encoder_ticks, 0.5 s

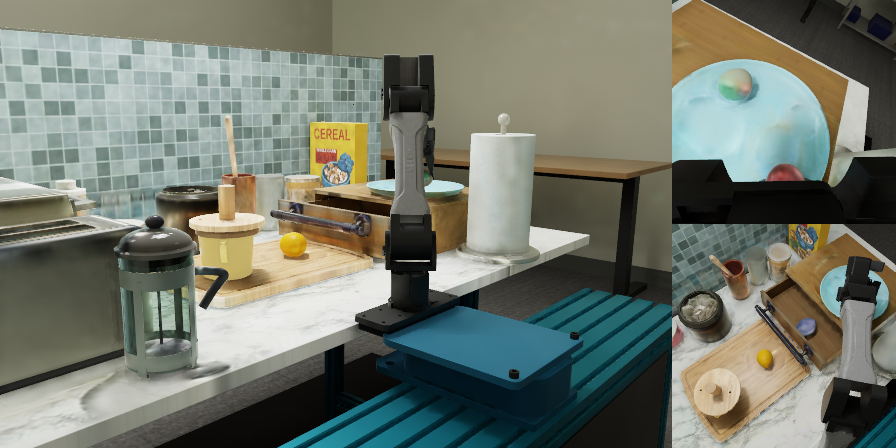R joints -49 123 117 -45 22 5, 298 -437 173, 9 -69 -72, -89 -38 24, 43. Camera -583 774 347, 68 -70 -19, -72 -70 0
1490,3446,3377,1535,2302,2103,43

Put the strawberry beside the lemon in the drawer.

1576,3347,3267,1456,2407,2234,40
